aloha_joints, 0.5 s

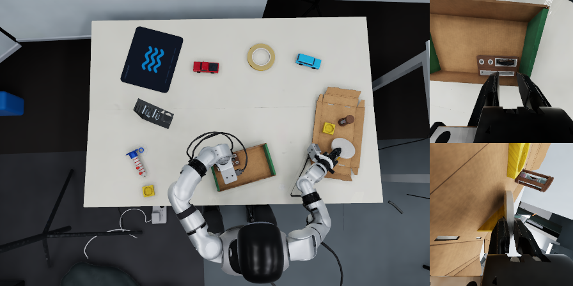R joints -21 -38 22 7 -65 66 34, 302 -385 43, 51 -74 -43, 49 -16 86, 10. L joints -103 47 -103 15 -12 -29 -68, 269 78 76, -17 -5 -99, -32 95 1, 29. Camera 224 109 1222, 11 0 -99, -4 -100 0
[-1.789, 0.820, -1.792, 0.266, -0.214, -0.514, -1.188, 0.37, -0.368, -0.659, 0.379, 0.123, -1.128, 1.160, 0.599, 0.13]

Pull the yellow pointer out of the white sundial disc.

[-1.807, 0.965, -1.741, 0.096, -0.284, -0.400, -1.076, 0.35, -0.385, -0.824, 0.421, -0.065, -1.186, 1.233, 0.898, 0.00]
